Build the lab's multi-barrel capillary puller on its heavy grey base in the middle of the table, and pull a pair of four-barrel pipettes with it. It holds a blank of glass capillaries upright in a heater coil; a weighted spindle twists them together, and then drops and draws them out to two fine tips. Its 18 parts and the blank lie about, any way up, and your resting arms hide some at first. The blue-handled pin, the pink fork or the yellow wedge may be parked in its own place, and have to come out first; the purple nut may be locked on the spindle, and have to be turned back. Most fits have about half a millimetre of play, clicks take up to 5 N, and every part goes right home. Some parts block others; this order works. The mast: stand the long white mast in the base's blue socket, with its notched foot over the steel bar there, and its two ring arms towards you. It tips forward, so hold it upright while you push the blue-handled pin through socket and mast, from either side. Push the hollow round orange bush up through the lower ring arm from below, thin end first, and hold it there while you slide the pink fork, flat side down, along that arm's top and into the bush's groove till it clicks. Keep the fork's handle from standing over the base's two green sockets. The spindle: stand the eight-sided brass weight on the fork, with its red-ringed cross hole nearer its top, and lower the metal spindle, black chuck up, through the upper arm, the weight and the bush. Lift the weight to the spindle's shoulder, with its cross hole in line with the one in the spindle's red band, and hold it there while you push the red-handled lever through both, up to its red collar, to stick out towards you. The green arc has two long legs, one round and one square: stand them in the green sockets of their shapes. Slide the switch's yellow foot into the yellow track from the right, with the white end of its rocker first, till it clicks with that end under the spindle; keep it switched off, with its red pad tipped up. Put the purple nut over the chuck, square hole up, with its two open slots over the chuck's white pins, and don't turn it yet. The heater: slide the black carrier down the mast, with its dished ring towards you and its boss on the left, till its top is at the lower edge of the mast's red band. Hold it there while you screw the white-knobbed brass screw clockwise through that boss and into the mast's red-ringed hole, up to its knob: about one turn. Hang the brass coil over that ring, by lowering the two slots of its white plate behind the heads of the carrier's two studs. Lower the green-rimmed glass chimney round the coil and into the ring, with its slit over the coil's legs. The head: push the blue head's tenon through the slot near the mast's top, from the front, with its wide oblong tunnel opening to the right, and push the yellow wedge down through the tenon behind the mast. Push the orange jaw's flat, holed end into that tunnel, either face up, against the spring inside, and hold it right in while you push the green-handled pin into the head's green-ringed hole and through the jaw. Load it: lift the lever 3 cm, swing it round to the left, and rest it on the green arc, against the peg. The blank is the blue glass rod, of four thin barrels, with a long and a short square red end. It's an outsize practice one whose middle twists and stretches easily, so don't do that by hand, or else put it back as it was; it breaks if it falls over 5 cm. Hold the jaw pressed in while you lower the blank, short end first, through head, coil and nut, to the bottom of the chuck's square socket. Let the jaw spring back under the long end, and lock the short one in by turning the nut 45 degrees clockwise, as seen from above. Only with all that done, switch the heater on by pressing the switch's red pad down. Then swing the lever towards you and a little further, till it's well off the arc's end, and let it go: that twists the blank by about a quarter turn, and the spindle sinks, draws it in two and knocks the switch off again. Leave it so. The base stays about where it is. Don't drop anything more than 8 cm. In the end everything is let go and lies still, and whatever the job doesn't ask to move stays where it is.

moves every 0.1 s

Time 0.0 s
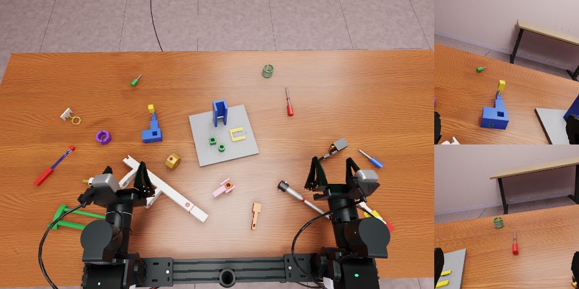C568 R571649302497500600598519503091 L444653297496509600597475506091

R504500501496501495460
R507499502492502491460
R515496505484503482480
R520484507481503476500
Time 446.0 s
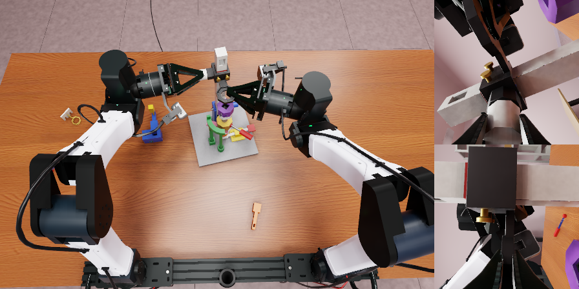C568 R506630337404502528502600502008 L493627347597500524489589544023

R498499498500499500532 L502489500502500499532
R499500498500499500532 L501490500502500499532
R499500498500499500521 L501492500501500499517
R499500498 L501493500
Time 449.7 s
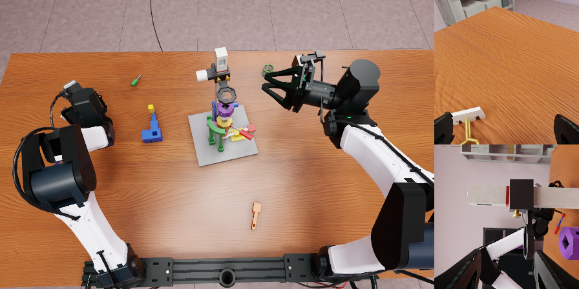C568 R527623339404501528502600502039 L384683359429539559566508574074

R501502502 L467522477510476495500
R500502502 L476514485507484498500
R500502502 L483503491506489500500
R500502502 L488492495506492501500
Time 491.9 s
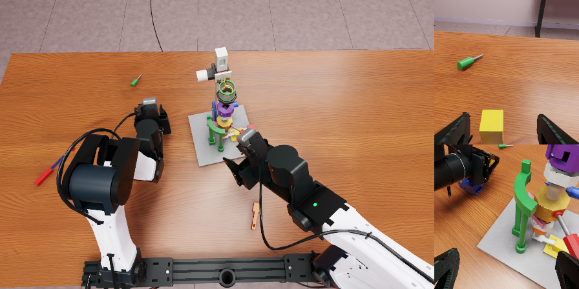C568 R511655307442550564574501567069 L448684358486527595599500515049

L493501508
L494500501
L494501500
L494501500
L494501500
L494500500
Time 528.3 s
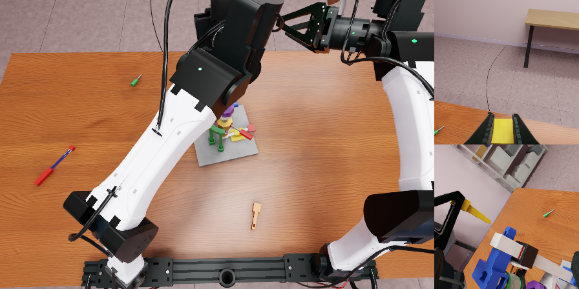C568 R533598353411523540543574552091 L499591357480526595598497521014

R498505497498497502500 L505525500498498503490
R498505497498497502500 L503517498497498503490
R498505497497497502500 L502505496
R498505497497497502500 L502502495
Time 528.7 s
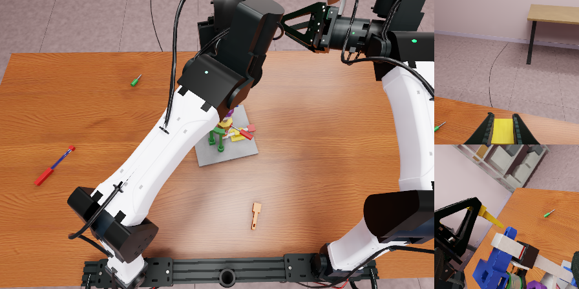C568 R532597352411523539542574553091 L500596358479527594598499522014

R498505497497497502500 L502502496
R498505498497498502500 L502502496
R499506498497498501500 L502502496
R499506498497498501500 L502502496
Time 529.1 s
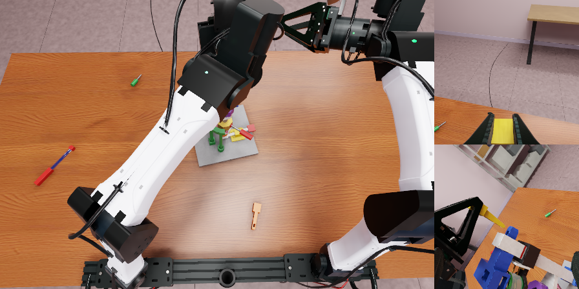C568 R532597352411522539541574553091 L500596358479527594598499522014

R499506498498498501500 L502502496
R499506499498498501500 L502502496
R499506498498498501500 L501502498
R499506498498498501500 L500502499
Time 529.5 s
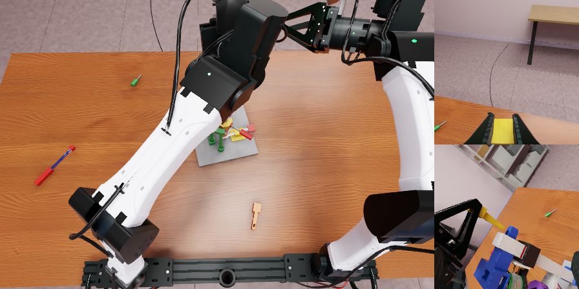C568 R532597352411522539541574553091 L500596357478527594597500523014

R499506498498498501500 L500502499
R499506498498498501500 L500502499
R499506498498498501500 L500502499
R499506499498498501500 L500502500
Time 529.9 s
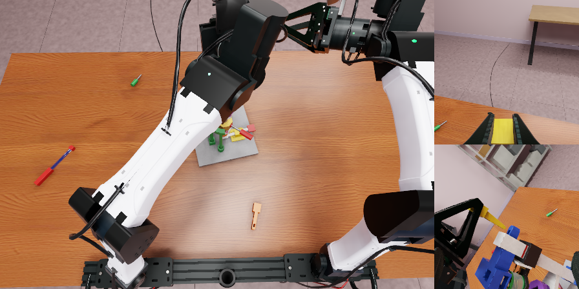C568 R532597352410522538540574553091 L500596357478527594597500523014

R499506500 L500502500
R500507500
R500507501
R500507501
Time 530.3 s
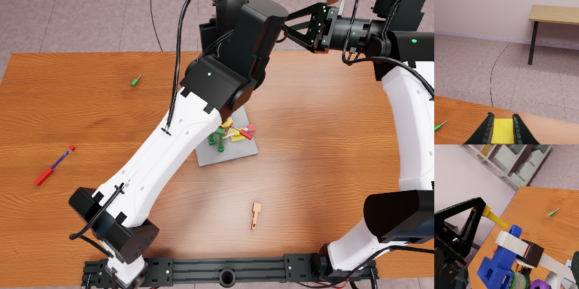C568 R532597351410521537540575553091 L500596357478527594597500523014

R500507501
R501507501
R500507501
R500507501
R501507501
R501507502 L500503499
R501507502 L501504497
R501507502 L501506497
R501507501 L500503496
R501506501 L499500497
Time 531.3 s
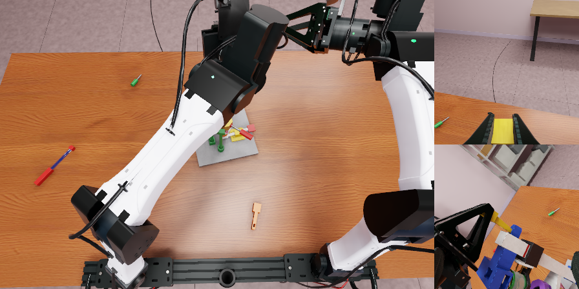C568 R532597352410521537539575553091 L501600357477529593597503523014

R501506501 L499497496502500498490
R501506501 L498496497503500498490
R501506501 L498496497503500498490
R501506501 L499495497
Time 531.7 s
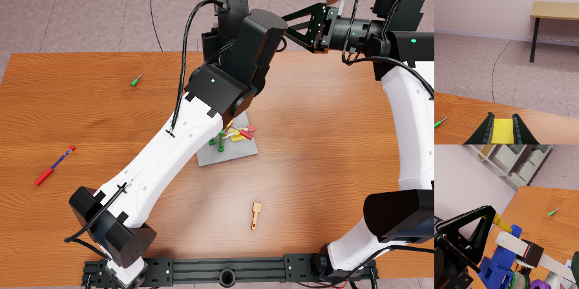C568 R532597352410521537539575554091 L501601357477528593597502523014

R501506501 L499495498
R500506501 L499493498
R500504501 L499493498
R500502500 L499493498
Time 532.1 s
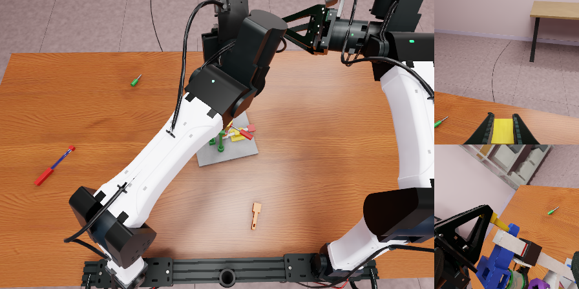C568 R532599352410522537539575553091 L501601357477528593597502523014

L498493498
L499493498
L499494498
L499494498
L499494498
L499494498
L499494498
L499495498
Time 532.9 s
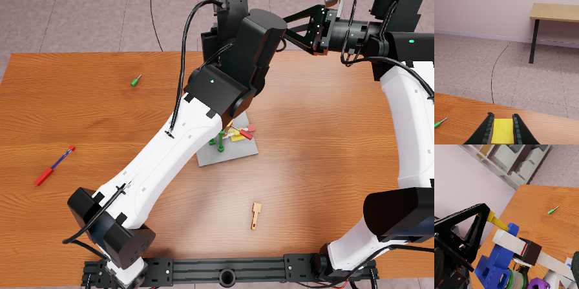C568 R532599352410522536539576552091 L501600357477527594597500523014

L499497498
hold
hold
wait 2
L500504501
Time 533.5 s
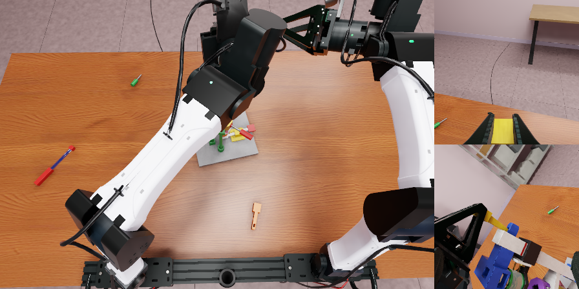C568 R532599352410522536539576552091 L501599356478527594597500523014

L500506501
L500510501499500500490
L500512501
L500513501
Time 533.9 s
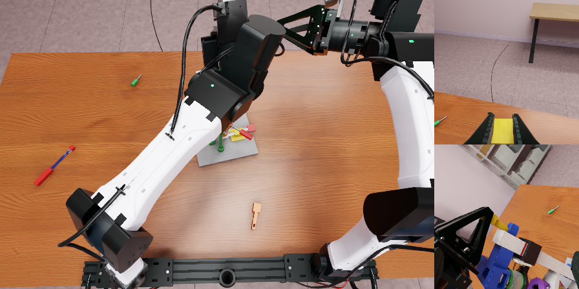C568 R532599352410522536539576552091 L501603356478527594597500523014

L500513501499501500490
L500513501
L501513501
L501517501497501501490
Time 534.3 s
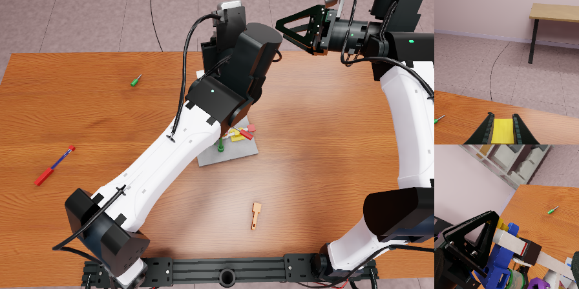C568 R532599352410522536539576552091 L501605356478527594597500523014

L502521502496501502490
L504525503495502503490
L505531503493502504490
L506536504491503505490
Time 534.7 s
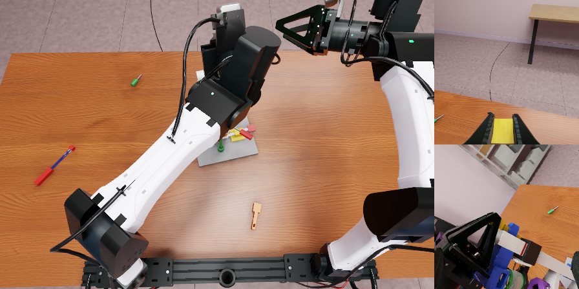C568 R532599352410522536539576552091 L500606356478526594597499523014

L507541505490503506490
L507541505490503506490
L507540505490503506490
L505530504492502505490
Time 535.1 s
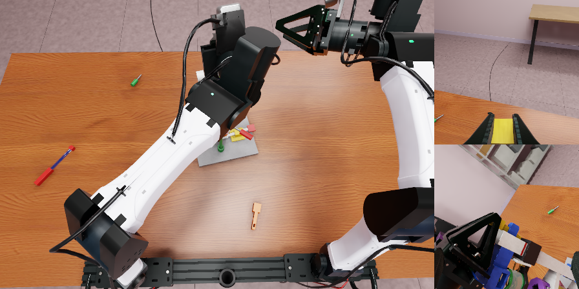C568 R532599352410522536539576552091 L500606356478526594597499523014

L503520503495501503490
L501510502497501502490
L500501501499500501490
L500502501
L500502501
L500503501
L500503501
L500503501
L500503501
L500502501
L500502501
L500502501
L500502501
L500502501
L500502501
L500502501
hold
hold
L501501501
hold
hold
L501501502
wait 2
L502501501
L502501501
L501501501
hold
L499494502501500498490
L497488502503499497490
L498488502503499497532
L498489501503499498532
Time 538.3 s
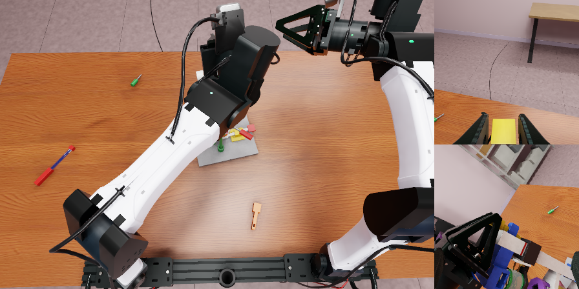C568 R532599352410522536539576552091 L500606356478527594597499523034

L499490502503499497522
L499492502503499498500
L499492502503499498500
L498493502503499498500
L500478491504499496500
L501464480505499495500
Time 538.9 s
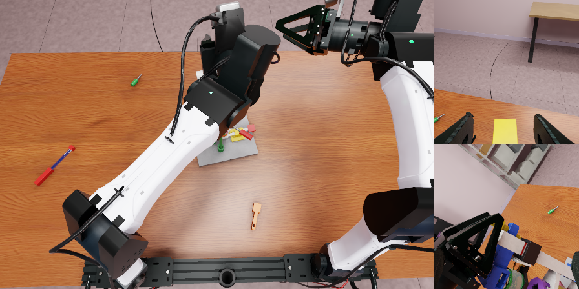C568 R532599352410522536539576552091 L500605355478528593597500523045

L500454472507498493500
L501448467509498491500
L491455481510494486500
L481465498511492481500
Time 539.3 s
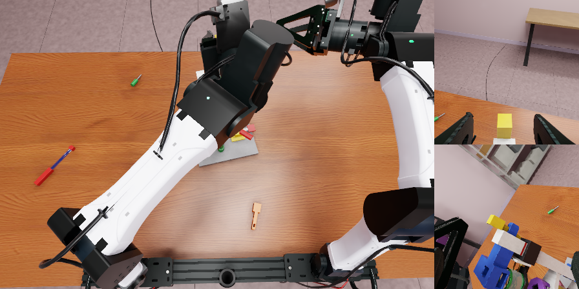C568 R532599352410522536539576552091 L501594348480525595597493523045

L469475516514489475500
L458478527516487470500
L448483534515488470500
L448490536514491472500
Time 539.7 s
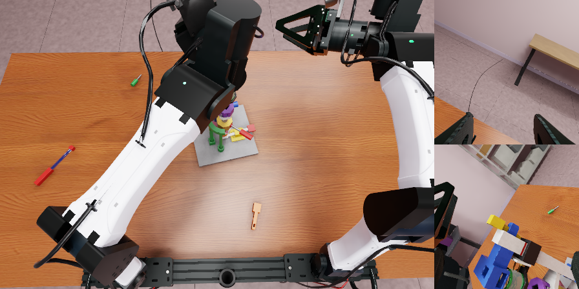C568 R532599352410522536539576552091 L488587356473516595587463532045

L452509540505496485500
L456530543495500498500
L461546544488504507500
L465556546483507512500
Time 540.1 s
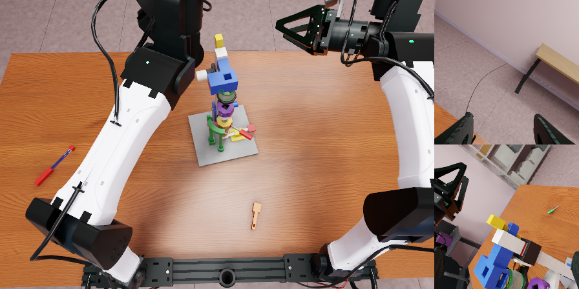C568 R532599352410522536539576552091 L470592368469519593583458537045

L463563544480509515500
L458564541479511516500
L450564537480512515500
L445566533479513514500
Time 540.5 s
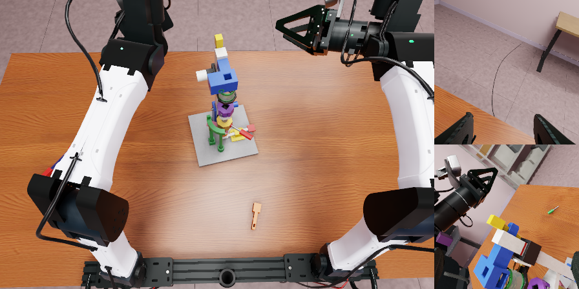C568 R532599352410522536539576552091 L453609379471534589590478538045

L442570527478514513500
L441574523478514511500
L440572516479515508500
L439570510481516506500
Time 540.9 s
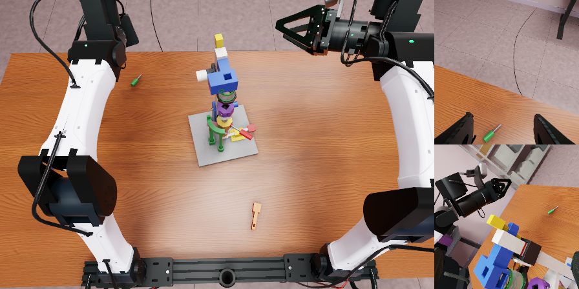C568 R532599352410522536539576552091 L430629384474552581594495533045

L440567505483517504500
L442567500484518502500
L465576504487525498500
L487581510491531494500
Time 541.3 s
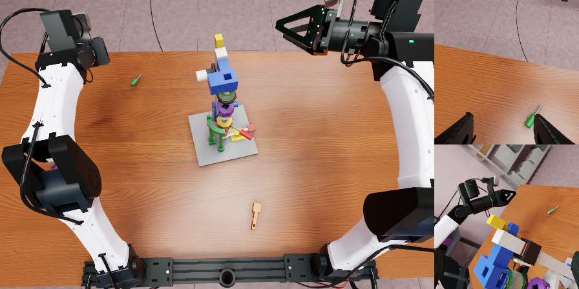C568 R532599352410522536539576552091 L410650383486566574598499519045

L513585512496538490500
L528587511499541487500
L532580504501539485500
L531575498503535485500
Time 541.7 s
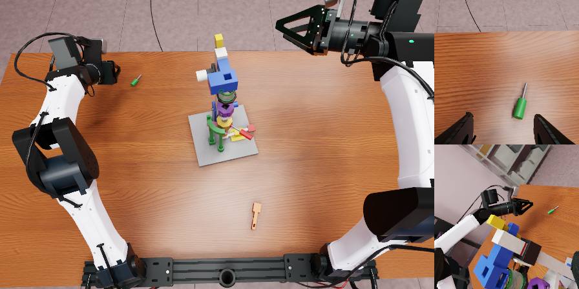C568 R532599352410522536539576552091 L416676387520568571598487484045

L525557500504526488500
L520544502504518491500
L513526503503511495500
L506512504504506497500
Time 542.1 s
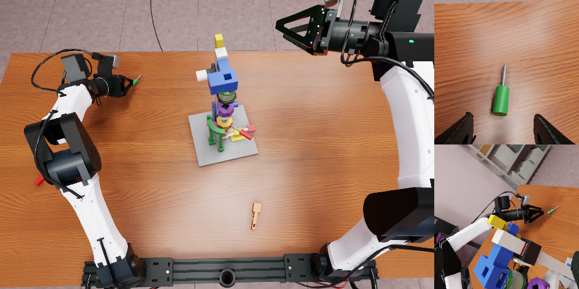C568 R532599352410522536539576552091 L421689387538565566592478469045

L502502504504504499500
L501501505504503499500
L500501504503502499500
L499502504503502499500
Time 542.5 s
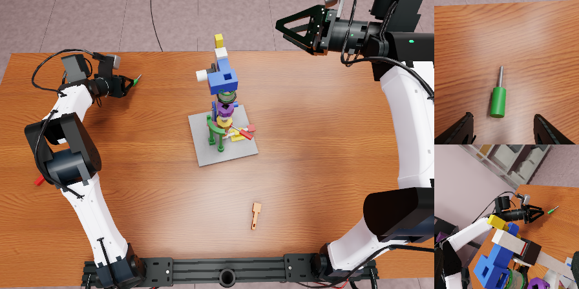C568 R532599352410522536539576552091 L422689387539564566592478467045

L499502504503501500500
L499502504503501500500
L499502504503501500500
L499503503
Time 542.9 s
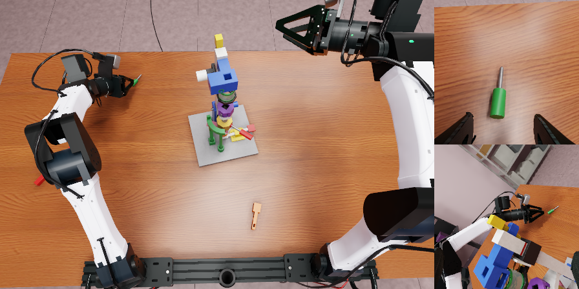C568 R532599352410522536539576552091 L422689387539564566592478467045

L499503503
L499503503
L499503503
L499503503
L499503503
L499503503
L499503503
L500504502
L500505500
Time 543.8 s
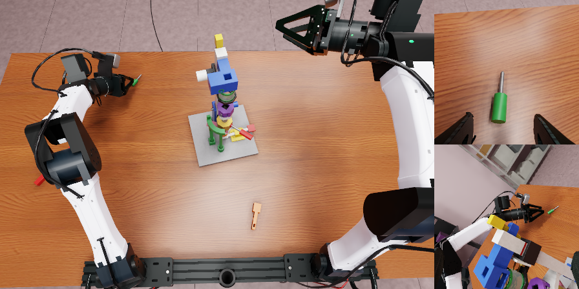C568 R532599352410522536539576552091 L422688388539562568592479466045

L499505500
L499504500
L499502500
L498502500
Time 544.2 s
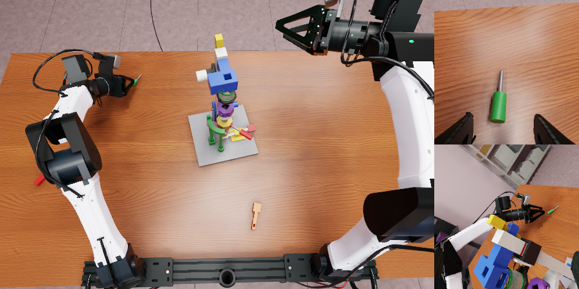C568 R532599352410522536539576552091 L422689388540562567591479465045

L498502500
L498501500
L499505501503501504500
L501509503505503509500
L504518502505504512500
L505526499504503514500
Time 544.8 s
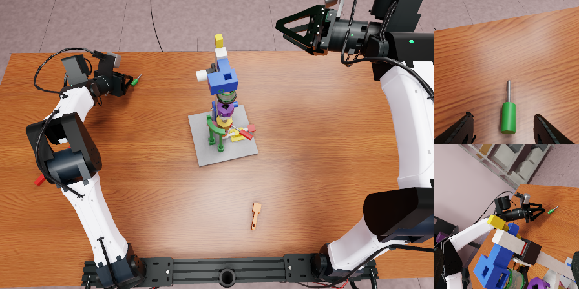C568 R532599352410522536539576552091 L421688391537558572592490462045

L508532501502502512500
L511536503499502509500
L510530501497501505500
L506521499497500503500
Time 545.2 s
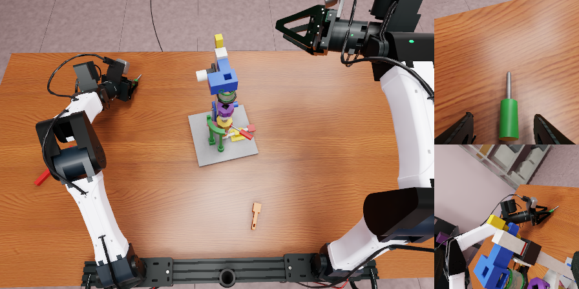C568 R532599352410522536539576552091 L423696391534560572591497459045

L502508500
L502502501
L502502500
L502502500
L502502500
L502502500
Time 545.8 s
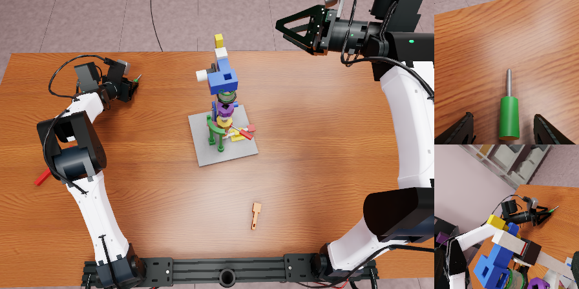C568 R532599352410522536539576552091 L423697392534560572591498459045

L502502500
L503502500
L503502500
L503502499
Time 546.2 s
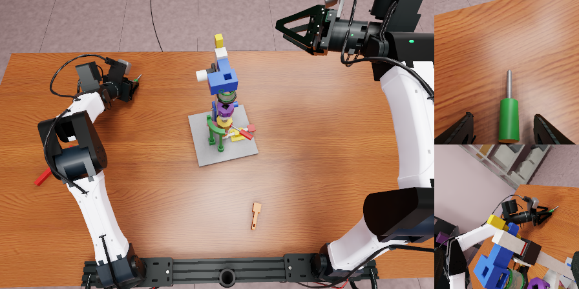C568 R532599352410522536539576552091 L423697392533561572591499460045

L501502499
L501502499
L501502499
L501502499
L501502499
L501502499
L501501499
L501502499
L501501499
L501501499
L501501499
L501501499
L501501499
L501501499499500500460
L501501499499500500460
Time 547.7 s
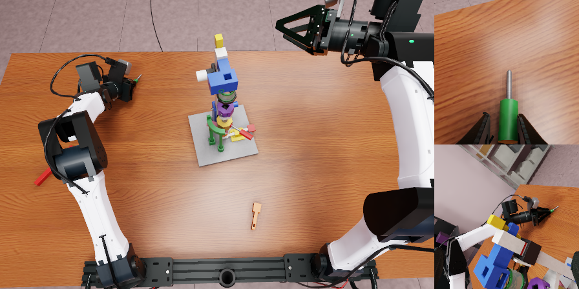C568 R532599352410522536540576552091 L423697392532561572592499460017

L501501499500500500480
L500501499500500500488
L500501498499500500488
L500501498499500500488
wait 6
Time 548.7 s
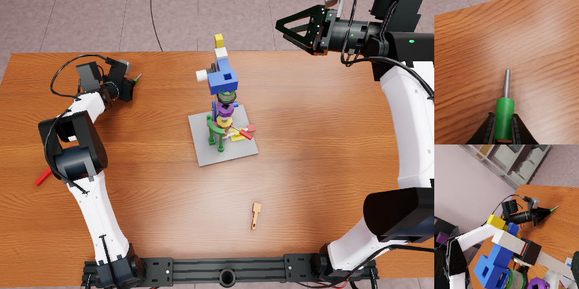C568 R532599352410522536540576552091 L423697392532561572591500460013

R501511499495502499465 L500490499
R502523498490504497465 L500480499
R504542494482507493484 L502463500501500500490
R505556492477509490500 L504447503504500500490
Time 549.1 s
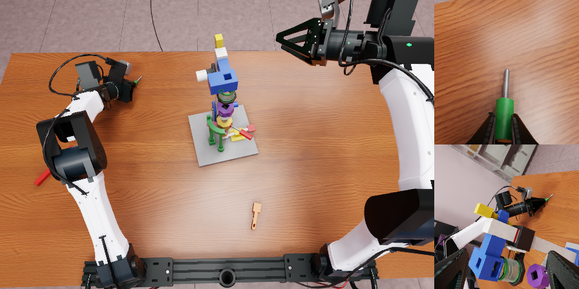C568 R533607349412531536544581538056 L424697389533565569591496460013

R508568484473510486500 L513429506509500499490
R511576477471510483500 L521412508513500499490
R512576465470508480500 L532401503514501497490
R512575457470506478500 L538400497514500495490
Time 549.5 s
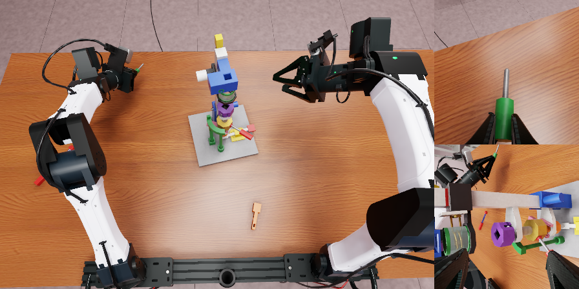C568 R537631338422557527559581500056 L432677390535559573591498458013

R514568448470503477500 L542403490513500492490
R517564442471500477500 L543405485513500491490
R513557440473497477500 L544408479512500490490
R509553440474495477500 L545409474512500489490
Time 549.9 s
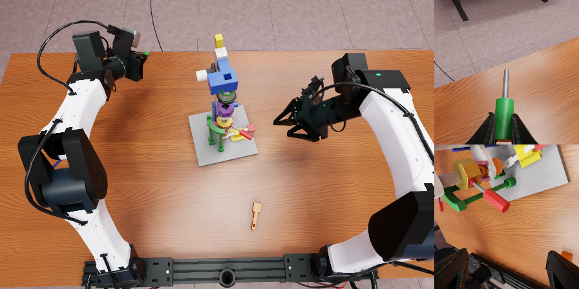C568 R541651318437578502575561474056 L447652384540549577589497455013

R494549446479494477500 L545411469512500488490
R484548453483494477500 L545414464511499487490
R479546454486495476500 L544419458510499485490
R481545458489497476500 L544423454509499484490
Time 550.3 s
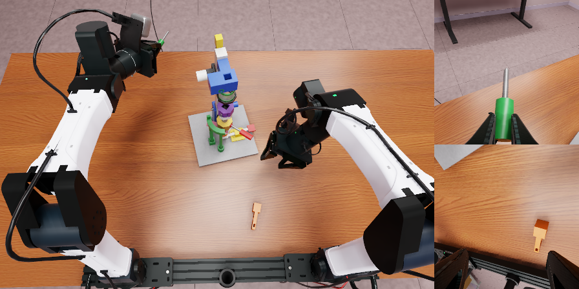C568 R535666300457588481589537473056 L464629372547536580588491453013

R487543458492499475500 L542428450508499482490
R491540459494500475500 L541432446507499481490
R497539461497500476500 L537440445505498480490
R500538464499501477500 L534446445504498478490
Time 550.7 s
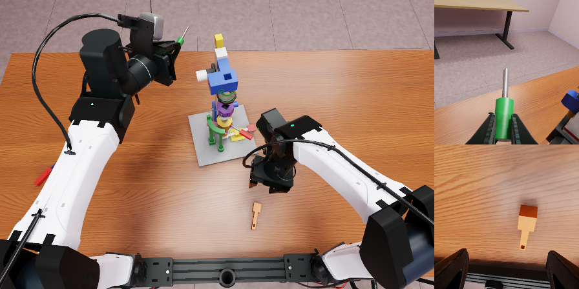C568 R530679285479594473596515478056 L480610354554523581584481449013

R503535475500502482500 L530454445502497476490
R504532485501503487500 L527460445500497474490
R505522494501503492500 L525467442497496469490
R504514496500502494500 L524470439495496464490
